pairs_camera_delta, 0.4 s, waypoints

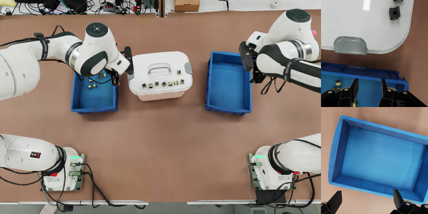R 418 -157 909, 1 34 94, -12 -93 34, 90. L -214 -136 946, -3 32 95, 18 93 -31, 44. Camera 1040, -1 -35 -94

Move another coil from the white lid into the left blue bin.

R: position x=+0 y=+0 z=+0 rotation rx=-0.4 ry=-0.1 rz=-0.6 | L: position x=+115 y=+5 z=-42 rotation rx=-1.5 ry=+0.2 rz=-5.1 grip=-1
